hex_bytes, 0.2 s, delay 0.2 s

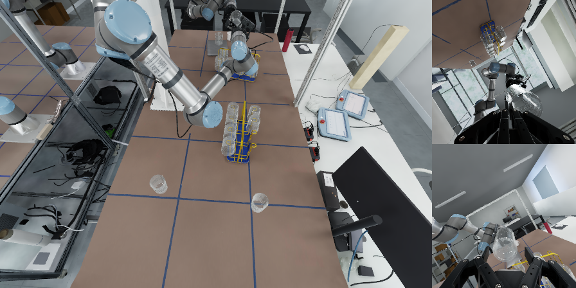R 133 478 1181, 6 0 100, 87 50 -6, 88. L 101 504 1292, -4 -1 -100, 86 -51 -3, 6. Camera 1004, 1 82 57, 100 -1 0

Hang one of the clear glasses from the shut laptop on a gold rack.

8008008008008008000098008007FA800800800FF9
